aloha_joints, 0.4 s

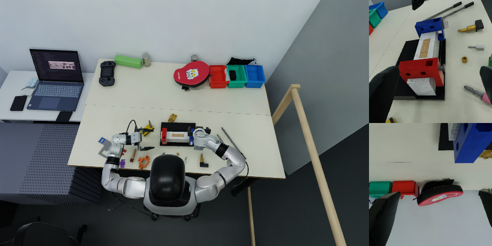R joints -57 -59 51 -20 -59 -26 71, 349 -121 142, 71 0 -71, 0 100 -1, 81. L joints -16 51 -7 5 -30 -7 -77, 277 120 138, 21 -94 -27, -95 -14 -26, 80. Camera -155 -40 1126, 48 0 -88, 3 -100 2
[-0.286, 0.886, -0.122, 0.088, -0.517, -0.120, -1.343, 0.98, -0.993, -1.035, 0.894, -0.355, -1.032, -0.459, 1.242, 0.99]

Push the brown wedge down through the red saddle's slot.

[-0.313, 1.003, -0.187, 0.147, -0.415, -0.447, -1.371, 1.00, -0.995, -1.037, 0.892, -0.353, -1.029, -0.460, 1.242, 1.00]
